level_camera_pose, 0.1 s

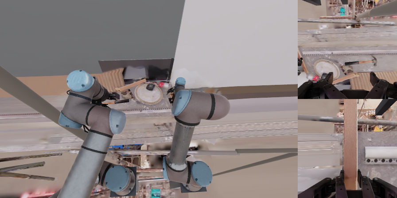R 251 941 691, 0 100 0, -100 0 -5, 33. L -239 546 438, -1 89 45, -100 0 -3, 88. Camera 967, 0 78 63, 100 0 0
R563735423500600500400500495033 L440636359499589545400500497088

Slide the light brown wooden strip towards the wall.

R563736423500600500400500495000
